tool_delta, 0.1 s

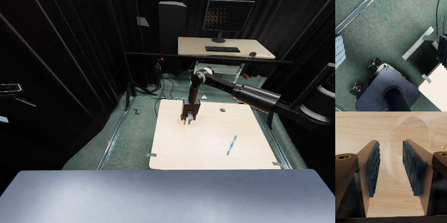R 134 655 442, 0 100 0, -100 0 -3, 23. L -492 300 244, 1 95 30, 75 -21 63, 84. Base. Camera 746, 0 77 64, 100 0 0

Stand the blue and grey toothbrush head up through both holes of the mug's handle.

R500500500500500500504 L500500500500500500500 B500500500
